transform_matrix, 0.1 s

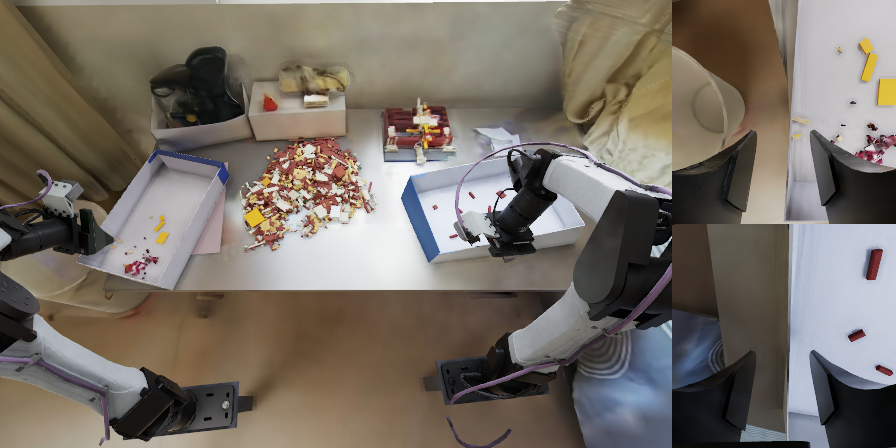R 261 -400 48, -17 17 -97, 98 10 -15, 56. L 385 549 47, 64 -23 -73, -32 -95 3, 55. Camera -1 2 719, 48 -4 -88, -9 -100 -1
right matrix: -0.075 0.983 -0.168 0.261 0.979 0.104 0.173 -0.400 0.187 -0.151 -0.971 0.048; gripper: 0.056
left matrix: 0.697 -0.315 0.644 0.385 -0.213 -0.949 -0.234 0.549 0.685 0.026 -0.728 0.047; gripper: 0.055

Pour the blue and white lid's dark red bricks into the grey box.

right matrix: -0.077 0.985 -0.151 0.262 0.980 0.103 0.169 -0.400 0.182 -0.135 -0.974 0.040; gripper: 0.051
left matrix: 0.697 -0.316 0.644 0.391 -0.193 -0.947 -0.256 0.544 0.691 0.054 -0.721 0.035; gripper: 0.051
